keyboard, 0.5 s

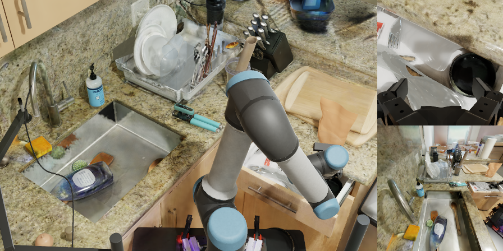R 471 1422 1251, 2 87 50, 99 4 -12, 85. Camera 1563, 0 68 73, 100 0 0

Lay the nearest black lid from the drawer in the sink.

> d1 f1 s2
